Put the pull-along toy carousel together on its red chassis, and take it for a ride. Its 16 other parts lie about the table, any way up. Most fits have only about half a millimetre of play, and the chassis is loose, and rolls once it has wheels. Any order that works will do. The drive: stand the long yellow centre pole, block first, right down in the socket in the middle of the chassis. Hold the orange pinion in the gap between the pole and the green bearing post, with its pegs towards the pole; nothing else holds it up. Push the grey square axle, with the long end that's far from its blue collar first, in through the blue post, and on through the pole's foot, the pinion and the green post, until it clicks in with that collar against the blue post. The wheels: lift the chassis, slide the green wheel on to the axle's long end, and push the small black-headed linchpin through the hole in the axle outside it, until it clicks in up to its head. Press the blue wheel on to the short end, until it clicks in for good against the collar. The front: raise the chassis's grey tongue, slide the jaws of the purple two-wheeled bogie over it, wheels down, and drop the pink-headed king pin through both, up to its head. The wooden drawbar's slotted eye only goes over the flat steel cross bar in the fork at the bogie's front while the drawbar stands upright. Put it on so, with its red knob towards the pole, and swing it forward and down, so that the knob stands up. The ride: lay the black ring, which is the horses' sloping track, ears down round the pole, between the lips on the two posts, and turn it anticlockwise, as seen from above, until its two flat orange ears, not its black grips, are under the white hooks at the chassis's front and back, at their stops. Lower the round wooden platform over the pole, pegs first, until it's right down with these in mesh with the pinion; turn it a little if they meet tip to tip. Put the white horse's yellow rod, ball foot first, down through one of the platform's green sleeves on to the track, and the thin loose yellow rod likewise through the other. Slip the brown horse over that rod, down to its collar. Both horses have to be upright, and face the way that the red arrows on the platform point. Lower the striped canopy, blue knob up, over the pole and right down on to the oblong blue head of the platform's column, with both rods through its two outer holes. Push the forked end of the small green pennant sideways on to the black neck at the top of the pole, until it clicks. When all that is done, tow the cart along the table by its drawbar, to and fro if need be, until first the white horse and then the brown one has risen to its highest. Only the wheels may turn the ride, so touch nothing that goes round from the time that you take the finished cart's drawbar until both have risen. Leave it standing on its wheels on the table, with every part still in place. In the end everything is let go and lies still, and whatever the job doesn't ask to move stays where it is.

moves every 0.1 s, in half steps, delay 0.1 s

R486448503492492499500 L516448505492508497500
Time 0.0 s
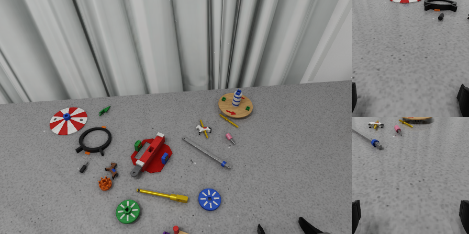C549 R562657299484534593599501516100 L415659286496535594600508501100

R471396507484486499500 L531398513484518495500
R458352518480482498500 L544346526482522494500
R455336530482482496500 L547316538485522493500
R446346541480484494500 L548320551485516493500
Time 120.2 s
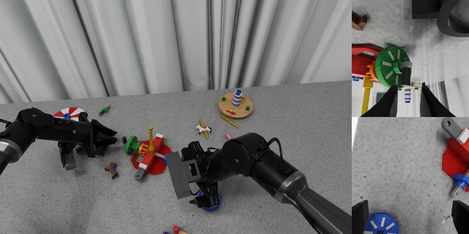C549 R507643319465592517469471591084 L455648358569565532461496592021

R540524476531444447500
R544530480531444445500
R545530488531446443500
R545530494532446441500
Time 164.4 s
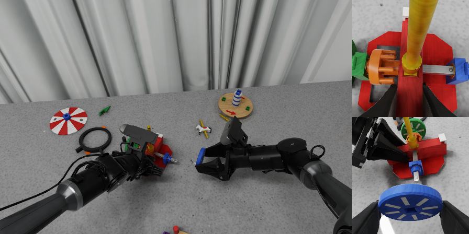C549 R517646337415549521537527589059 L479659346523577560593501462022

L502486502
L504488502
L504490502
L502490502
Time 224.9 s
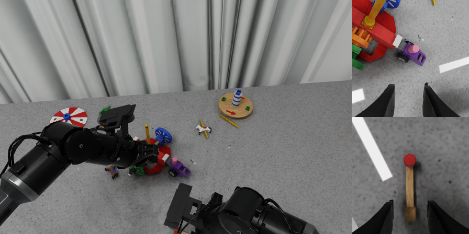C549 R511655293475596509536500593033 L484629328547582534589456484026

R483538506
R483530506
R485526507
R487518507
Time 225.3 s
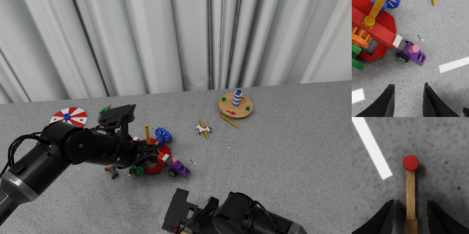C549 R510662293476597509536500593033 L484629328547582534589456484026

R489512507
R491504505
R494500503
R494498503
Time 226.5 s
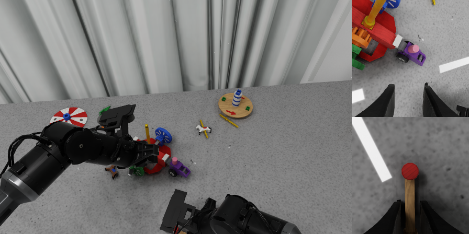C549 R509664294474596510536500593013 L484629328547582534589456484026

R500498500500500500493
R500498502500500500493
R500498502500500500493
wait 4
R500470500 L472500501490486481500
R500440500 L443502503478470460500
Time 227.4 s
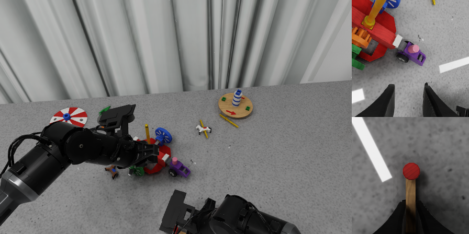C549 R508663294474596509536500593008 L483630328547582533588455485026

R482440546524488504493 L425494509473456445500
R465452591547478508493 L420484515477450440500
R457460621564468508493 L420480519482446438500
R450460632572464509493 L420482519484446438500
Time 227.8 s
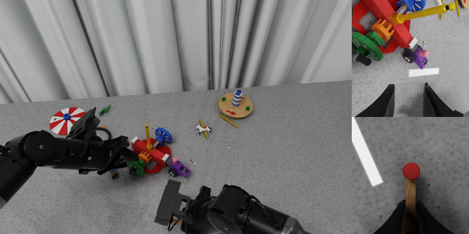C549 R505656301472594519529489595008 L471630329559572536573433514026

R446452626574460507493 L426492519487450447500
R445444619576458507493 L432500518490454453500
R440434607576456507493 L446510515491464463500
R437426599576456507493 L459516512493472471500
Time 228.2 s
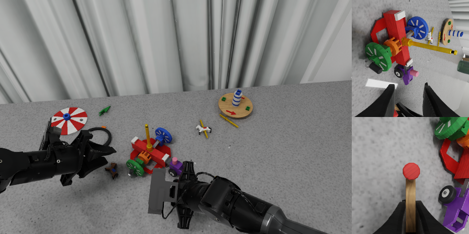C549 R497653320463583543508457590008 L458629332564558550545419537026

R434420586576454507493 L479510506496486482500
R431416576576452505493 L494502501497494488500
R428414562574452505493 L504498498497500492500
R427412551570454506493 L506498497497502494500
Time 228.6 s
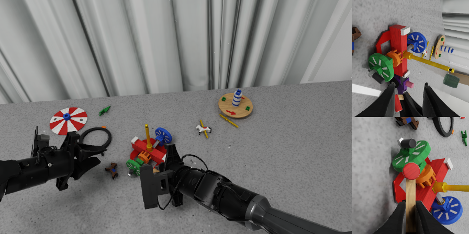C549 R486646335450563559483426565008 L453631333562554557534416542026

R428414540564456508493 L506500497497504494500
R431416530560458508493 L506500497497504494500
R436420520555460509493 L508500497497504494500
R438424516551464511493 L506502497496504496500
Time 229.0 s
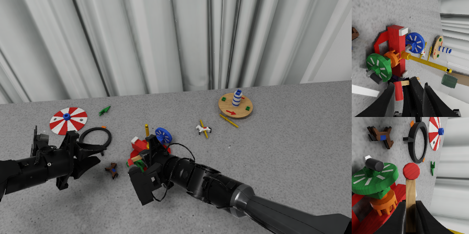C549 R477642341439550561470414541008 L453630334563553557533415542026

R443426513547468512493 L504504496
R445426509543470514493 L504504498
R451428508537474513493 L502504500
R455428506533478515493
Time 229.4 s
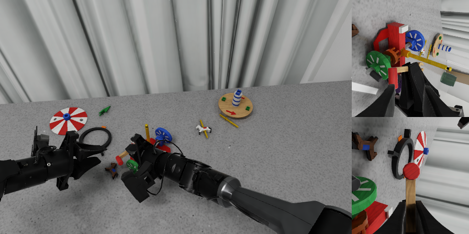C549 R467641344428539558463409516008 L453631333564553556532416543026

R461430504527482517493
R468430503524484518493
R478430498518488518493
R488428495514492517493
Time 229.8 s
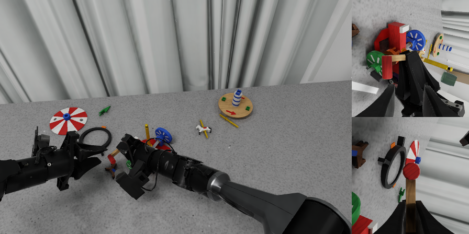C549 R462642346425536556462408508008 L453631333564553556532416543026

R495426493512494517493
R497426492512494519493
R497428492510494519493
R497428492510494519493
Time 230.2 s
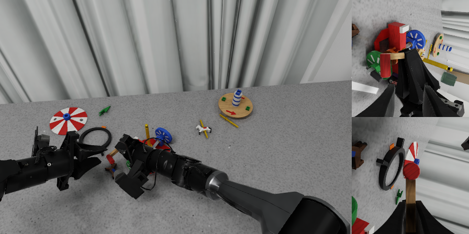C549 R462641346424535555461408505008 L453631333564553556532416543026

R499436494508496517493
R499448494507498513493
R500470496503500508493
R500488500
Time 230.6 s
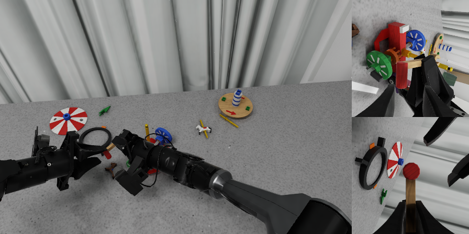C549 R461634345421527555468405500008 L453631333564553556532416543026

hold
hold
hold
L508506505
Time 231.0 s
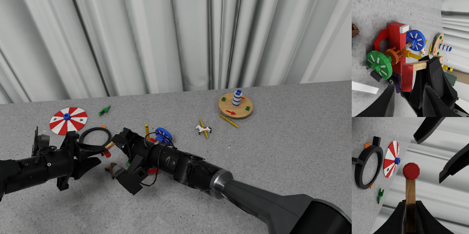C549 R461633345421526555469405500008 L453631333564553556532416543026

L515512509
L521516514
L523518516
L519516516502500500500
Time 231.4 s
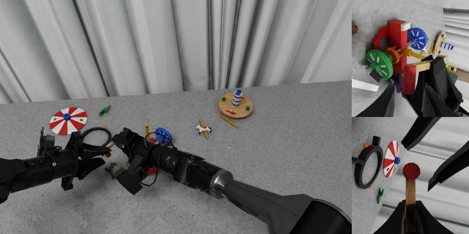C549 R461633346421526555469405500008 L456633334565553554532416543026

L515512511
L511508509
L510504505
L506502503
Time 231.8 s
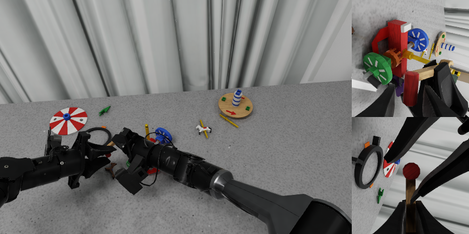C549 R461633346421526555469405500008 L458635336565553554532416543026

L504500500
hold
hold
hold
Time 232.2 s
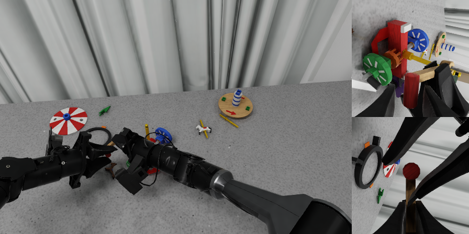C549 R461633346421526555469405500008 L458635336565552555532416543026

L502500500502500500475
L500500500500500500475
L500500498500500500489
L500500498500500500489
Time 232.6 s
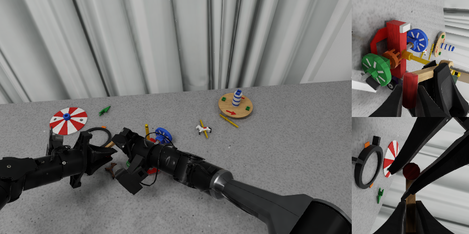C549 R461633346421526555469405500008 L459635336565552555532415542012

L500500498500500500489
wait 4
R500502498498500500514
R500500498498500500512
R500500500498500500508
hold
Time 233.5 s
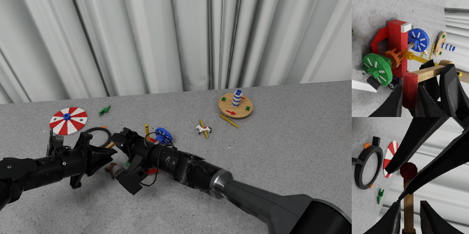C549 R461633345421526555469405501019 L459636336565552555532415543012

hold
hold
R534492479
R566482458
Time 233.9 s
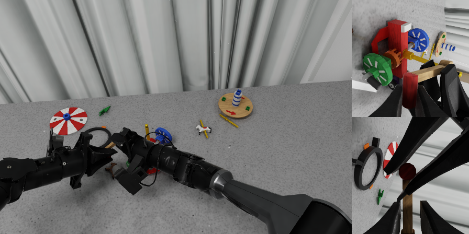C549 R461632345420526555469405501019 L459636336565552555532415543012

R566438456486510519500
R549398466470520537500
R535378471457524552500 L510446499519514510490
R533380467448524557500 L520392498538526522490
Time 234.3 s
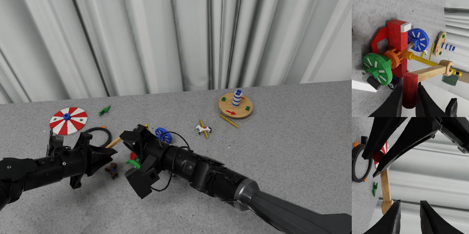C549 R471617338422520559485402513019 L459635336565552555533415541012

R534386461444518561500 L528376497553536535490
R536390459444516561500 L533388491556542543490
R536398453442510561500 L531422491556544549490
R539406451442508559500 L528440497555542553490
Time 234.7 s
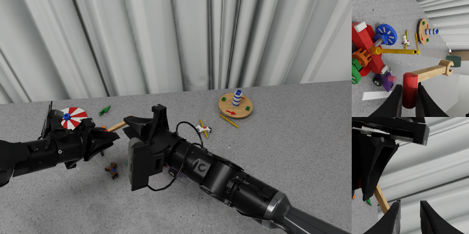C549 R475599332423512563517409538019 L464617336568549555552415510012

R539414445442504559500 L530458503555540553490
R540420441442500557500 L529470509555540555490
R540428439440496557500 L529482515555540555490
R540434437441492555500 L530488519555540553490
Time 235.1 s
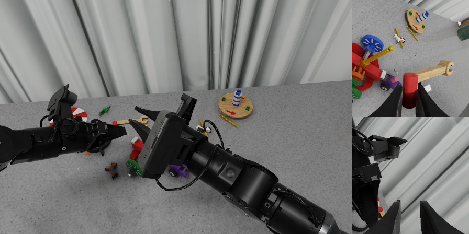C549 R483582322422505563546437562019 L469610334568552552571436471012

R538442435441490553500 L530494521555540553490
R536448433443486549500 L532496521557540552490
R529460442450486542500 L534500523557542552490
R523470450455486534500 L536502525558542550490
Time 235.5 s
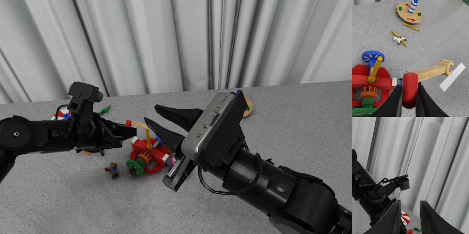C549 R493568307418498558557483580019 L476610335566558549571475434012

R511484465466488523500 L538506526558542550490
R504494476472490516500 L538510526558542550490
R491504493485494507500 L540512526558544548490
R482512504494498499500 L540512526558546548490
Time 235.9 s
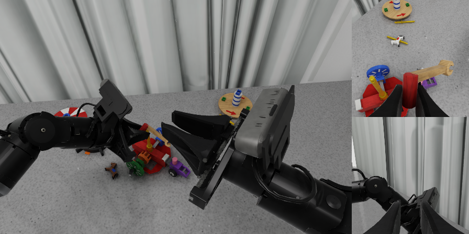C549 R498563300416495553553506585019 L483615336563563546550513414012

R477516512 L542516524558546546490
R476518516501502492500 L542516524558546544490
R478518516503502490500 L540518522555544539490
R478518516503502490500 L540514526555542537490
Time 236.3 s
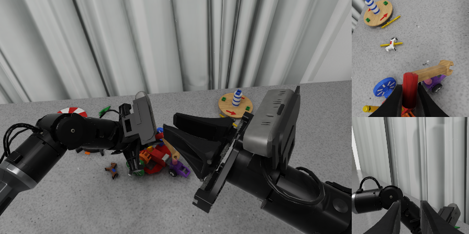C549 R498562299415495553553508585019 L490621336561567542519540410012

R478518516503502492500 L538510526551538533490
R483516514503500494500 L536508525550534529490
R489508509 L532508523546530524490
R494502501 L530506523542528522490
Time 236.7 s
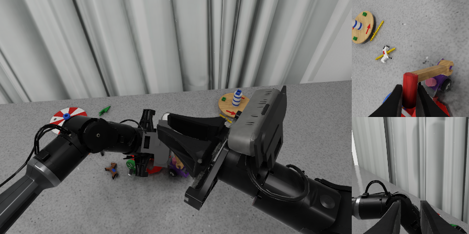C549 R496565301415498552552505585019 L496629336558571540482559421012

L526504523539524518490
L522502524537520515490
L518496524533516511490
L516494522529514509490
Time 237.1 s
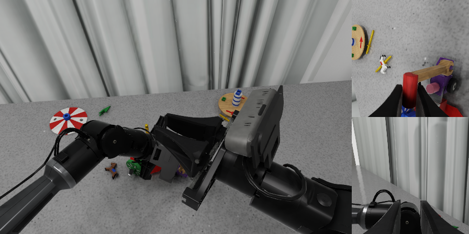C549 R495564301415497552552505585019 L500634337557572540463565434012

R500504502 L512492521526510506490
L508490521524506504490
L506484521520502500490
L502480520516498497490
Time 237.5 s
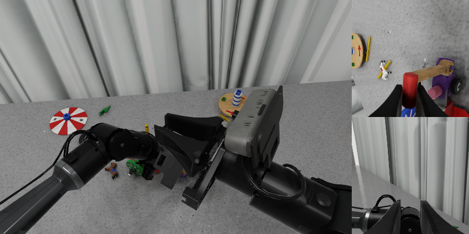C549 R495565301415497553552505585019 L502636337556573540456567440012

L500480518514496497490
L500478518512496497490
L500478518513496495490
L500478518513496495490
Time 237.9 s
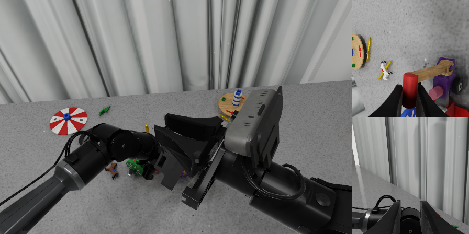C549 R495565301415497553552505585019 L502636337556572540455567441012

L499480516510496497490
L497484510508498499490
L498488504
L500488502
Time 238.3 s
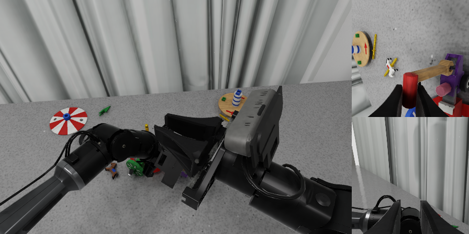C549 R495565301415497553552505585019 L502635339556571544456570444012

L500490500
L500494500
L500496500
hold
